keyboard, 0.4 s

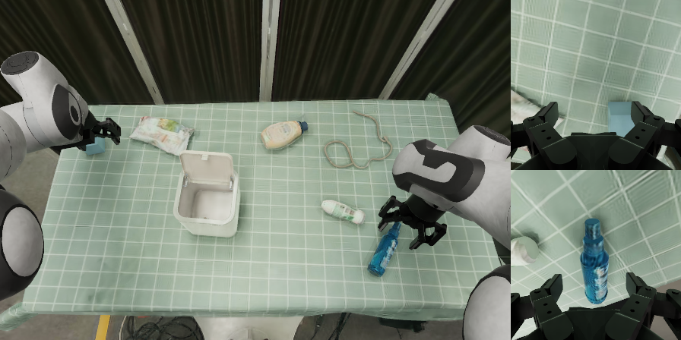R 351 814 170, -24 90 -37, 84 -1 -55, 74. L -434 801 424, 2 100 0, -98 2 -20, 85. Camera 884, 0 92 40, 100 0 0

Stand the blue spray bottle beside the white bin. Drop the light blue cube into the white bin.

R> a4 f17 s6 L> a29 f2 w19 q1
